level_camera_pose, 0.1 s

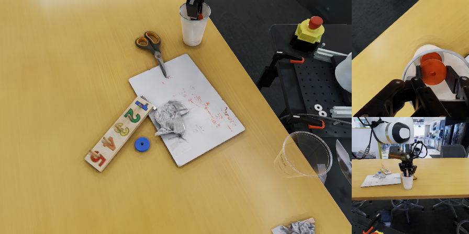R 57 452 564, 2 100 1, -31 2 -95, 37. Camera 544, -1 89 45, 100 1 0
R514613391502600501469502405037

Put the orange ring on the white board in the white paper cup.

R512614390501600500469500405000
